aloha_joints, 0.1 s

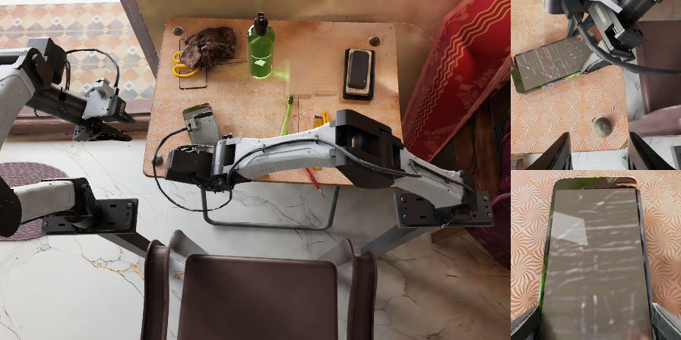R joints 85 143 113 -39 41 59, 159 134 25, 67 22 -71, 31 -95 0, 70. L joints 0 67 48 -78 44 99, 147 285 152, -7 -70 -71, -100 9 0, 37. Camera -219 15 886, 34 1 -94, -2 -100 -2
[0.008, 1.162, 0.843, -1.358, 0.774, 1.720, 0.37, 1.479, 2.491, 1.973, -0.679, 0.708, 1.028, 0.71]

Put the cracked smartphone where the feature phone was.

[0.008, 1.162, 0.843, -1.358, 0.774, 1.720, 0.36, 1.475, 2.503, 1.950, -0.659, 0.701, 1.019, 0.61]
